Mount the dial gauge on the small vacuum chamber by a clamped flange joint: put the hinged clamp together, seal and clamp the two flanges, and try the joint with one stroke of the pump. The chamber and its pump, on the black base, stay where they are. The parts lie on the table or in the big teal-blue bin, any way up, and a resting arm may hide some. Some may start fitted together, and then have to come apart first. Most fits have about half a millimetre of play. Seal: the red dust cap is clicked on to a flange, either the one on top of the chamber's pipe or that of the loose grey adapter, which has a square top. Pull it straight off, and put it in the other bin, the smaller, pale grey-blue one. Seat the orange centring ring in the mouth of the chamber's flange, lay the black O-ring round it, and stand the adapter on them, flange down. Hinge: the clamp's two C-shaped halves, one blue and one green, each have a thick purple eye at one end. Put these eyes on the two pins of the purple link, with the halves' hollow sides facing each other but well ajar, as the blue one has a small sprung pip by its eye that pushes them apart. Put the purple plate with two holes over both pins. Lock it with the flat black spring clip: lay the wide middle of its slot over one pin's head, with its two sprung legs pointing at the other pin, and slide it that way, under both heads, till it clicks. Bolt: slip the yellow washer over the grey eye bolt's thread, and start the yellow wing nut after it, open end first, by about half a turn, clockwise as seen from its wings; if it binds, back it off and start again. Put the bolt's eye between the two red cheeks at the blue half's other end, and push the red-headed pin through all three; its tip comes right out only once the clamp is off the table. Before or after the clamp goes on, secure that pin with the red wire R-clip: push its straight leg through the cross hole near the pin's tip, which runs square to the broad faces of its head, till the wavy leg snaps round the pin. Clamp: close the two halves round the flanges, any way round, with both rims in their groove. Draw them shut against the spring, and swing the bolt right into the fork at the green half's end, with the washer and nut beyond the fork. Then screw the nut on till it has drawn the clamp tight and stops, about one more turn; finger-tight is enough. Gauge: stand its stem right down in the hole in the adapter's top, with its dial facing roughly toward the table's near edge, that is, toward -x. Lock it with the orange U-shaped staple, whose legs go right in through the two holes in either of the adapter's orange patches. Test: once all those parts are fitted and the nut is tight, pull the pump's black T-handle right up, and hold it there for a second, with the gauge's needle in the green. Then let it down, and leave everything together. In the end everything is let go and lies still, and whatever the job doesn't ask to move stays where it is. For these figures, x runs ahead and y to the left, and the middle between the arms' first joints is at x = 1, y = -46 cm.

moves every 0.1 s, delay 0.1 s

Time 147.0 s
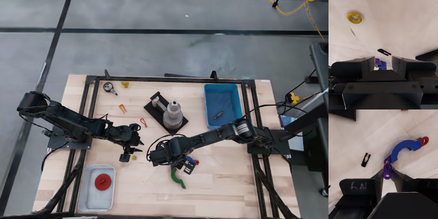C565 R512744296499600499585501447018 L474742313569572486520499598028

R500505500
R500505500500501500490
R501507500
R500507500
R500505500
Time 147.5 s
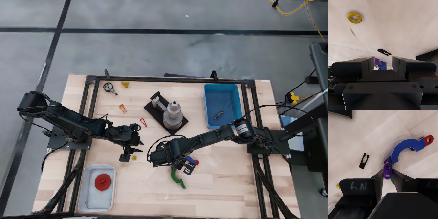C565 R512747296499600499584501446018 L474742313569572486520499598028

R500504500
R501505500
R500505500
R500504500
R500504500
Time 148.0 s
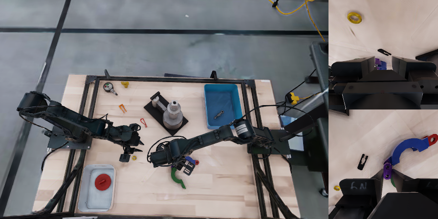C565 R512748296499600499584501446019 L474742313569572486520499598028

R500504500
R500505500
R500505500
R500505500
R501505500
